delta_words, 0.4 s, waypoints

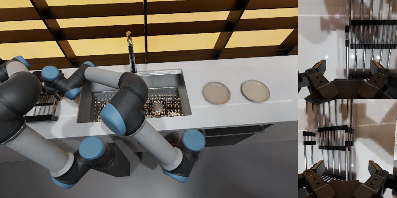R -598 873 518, -43 90 11, 90 42 7, 85. L -832 876 511, 0 100 0, 100 0 8, 85. Camera 1027, 0 87 48, 100 0 0

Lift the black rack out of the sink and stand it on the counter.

done
